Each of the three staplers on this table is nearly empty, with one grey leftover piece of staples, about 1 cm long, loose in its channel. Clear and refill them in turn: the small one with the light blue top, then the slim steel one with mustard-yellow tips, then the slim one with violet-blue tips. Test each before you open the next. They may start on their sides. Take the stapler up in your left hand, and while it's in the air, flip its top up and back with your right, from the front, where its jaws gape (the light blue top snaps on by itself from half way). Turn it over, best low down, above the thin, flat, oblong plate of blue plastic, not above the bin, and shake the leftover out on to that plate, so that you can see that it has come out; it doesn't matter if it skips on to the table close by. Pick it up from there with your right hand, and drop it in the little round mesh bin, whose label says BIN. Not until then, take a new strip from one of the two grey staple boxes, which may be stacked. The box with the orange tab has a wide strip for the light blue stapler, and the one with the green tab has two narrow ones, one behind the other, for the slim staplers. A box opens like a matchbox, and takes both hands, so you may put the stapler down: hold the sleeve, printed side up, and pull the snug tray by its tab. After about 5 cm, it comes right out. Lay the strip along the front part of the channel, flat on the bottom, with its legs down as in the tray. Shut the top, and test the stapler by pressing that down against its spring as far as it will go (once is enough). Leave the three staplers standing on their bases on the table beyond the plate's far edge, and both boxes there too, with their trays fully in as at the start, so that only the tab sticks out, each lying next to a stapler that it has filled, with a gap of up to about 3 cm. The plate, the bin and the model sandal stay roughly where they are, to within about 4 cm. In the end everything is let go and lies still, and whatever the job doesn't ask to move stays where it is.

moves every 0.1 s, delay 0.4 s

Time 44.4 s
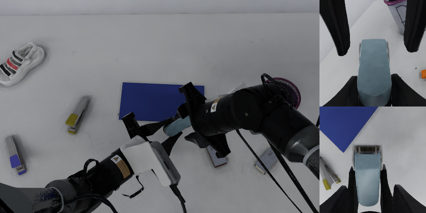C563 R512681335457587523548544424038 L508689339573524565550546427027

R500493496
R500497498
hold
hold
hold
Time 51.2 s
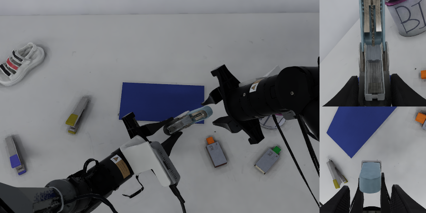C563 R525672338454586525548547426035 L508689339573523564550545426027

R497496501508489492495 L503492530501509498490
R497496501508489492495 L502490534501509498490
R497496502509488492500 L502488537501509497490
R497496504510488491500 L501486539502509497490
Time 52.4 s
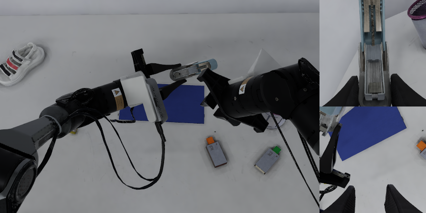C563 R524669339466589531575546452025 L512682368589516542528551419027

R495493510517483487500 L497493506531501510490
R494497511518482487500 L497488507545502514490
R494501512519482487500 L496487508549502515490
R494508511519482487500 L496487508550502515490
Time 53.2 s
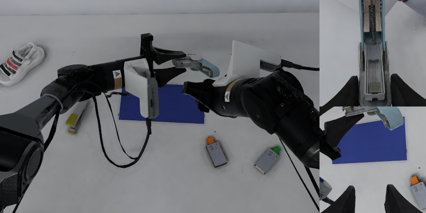C563 R522667342475586544594533491025 L514682373594517531501586450027

R492515507516481487500 L496488508549501516490
R492516506515482487500 L496488509550501516490
R492517506515482487500 L496489509549501516490
R493512506511486491500 L496489509549501516490
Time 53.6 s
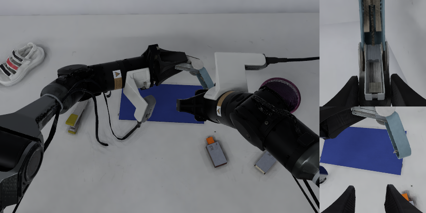C563 R521673343477583551597520511025 L514682373594517530481598505027

R494507505508491495500 L495489509549501516490
R494503504505494497500 L496495506532500510490
R495502503504495498500 L496500504515499505490
R495501503503496499500 L496503502503498501490
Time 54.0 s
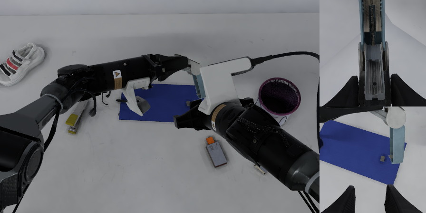C563 R520678344478579557596506529025 L514682373594517530468574559027

R495501503503496499500 L497504501498498500490
R496501503503497498500 L497502501497497500490
R497501502502498499500 L496501502497497499490
R499501501 L496501502497497499490
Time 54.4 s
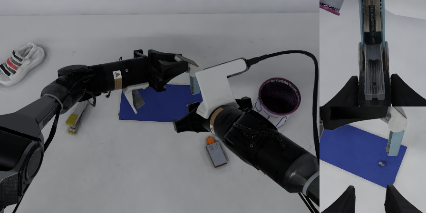C563 R520679344478578559595503533025 L514683372594518529466544583027

L497502502497497499490
L497500503497497498490
L496498504497496498490
L496495505497495498490
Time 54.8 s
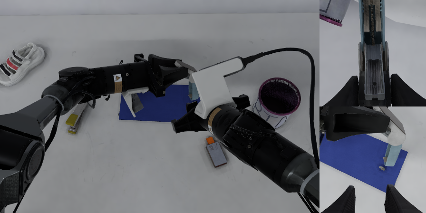C563 R519679345477577560593500536025 L514686371594520527467543584027

L496494506498495497490
L496493507498495497490
L496492507498495497490
L496493506498495498490
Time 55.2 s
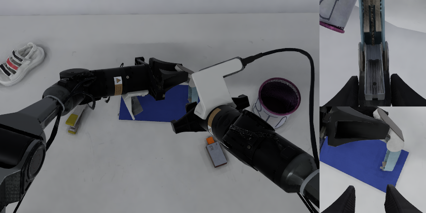C563 R519679345477577560593500536025 L514688369594522525468544584027

L497493506499496498490
L497494505499497499490
L498496503
L499498502
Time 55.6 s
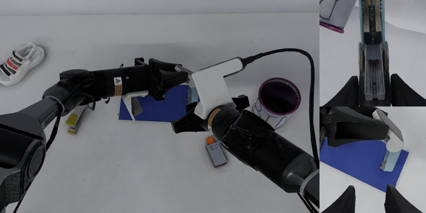C563 R519679345477577560593501536025 L514688369594521525467545583027

hold
hold
hold
L501500500482497494490
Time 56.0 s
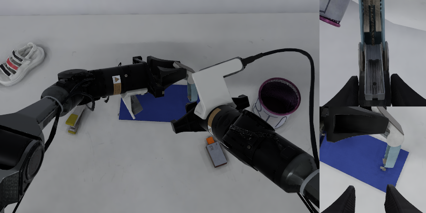C563 R519679345477577560593501536025 L513687371594520528465546582027

L501500500463494487490
L501500500449491483490
L501500499444490481490
L501499499480497493490
L501499499517504505490
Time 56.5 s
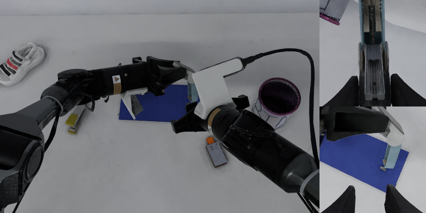C563 R519679345477577560593501536025 L513687371594521528465555576027

L501499499545509515490
L501499499556510518490
L501500499521504507490
L501500499484498495490
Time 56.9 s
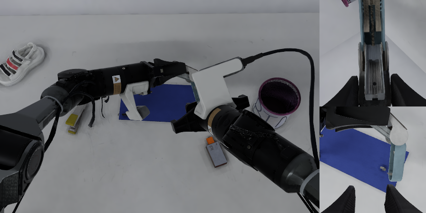C563 R519679345477577560593501536025 L513687371594521529468585542027

L501500499456493485490
L501500499446491481490
L501500499481497493490
L501499498517504505490
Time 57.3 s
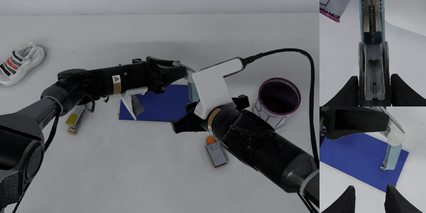C563 R519679345477577560593501536025 L513687371594520529465558573027

L501500498545509515490
L501500498555511518490
L501500498539508513490
L501500499521504507490
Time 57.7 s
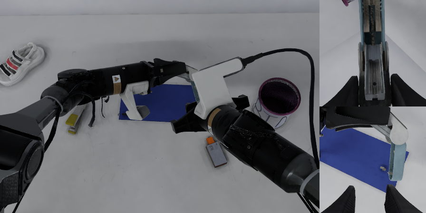C563 R519679345477577560593501536025 L513687371593520529468585542027

L501500499508502502490
L501500499503501501490
hold
hold
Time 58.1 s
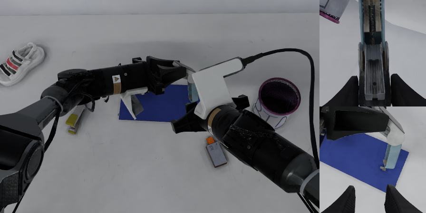C563 R519679345477577560593501536025 L513687371594520529465550579027

L501500499485498495490
L501500499468495489490
L501500499455492485490
L501500499450492483490
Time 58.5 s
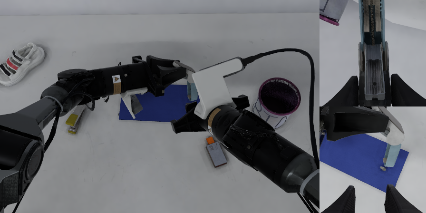C563 R519679345477577560593501536025 L513687371594520529465547581027

L501500499448492483490
L501500499448491482490
L501500498448492482490
L501499498449492482490
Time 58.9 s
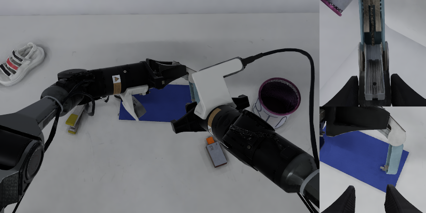C563 R519679345477577560593501536025 L513687371594520529466573559027

R502486503498501499500 L501499498453493484490
R504472507496503499500 L501499498457493485490
R504463510496503498500 L501499498463495487490
R508461514495505498500 L502498498464495487490
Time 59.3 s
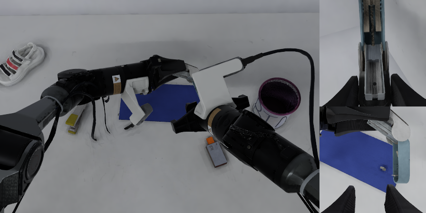C563 R519679345477577560593501536025 L513687372593521529477597506027

R511463517493506498500 L502498498464495487490
R511468517493506499500 L501498498467495488490
R512475525493507502500 L502498498466495488490
R511481533494509504500 L502498498465495487490
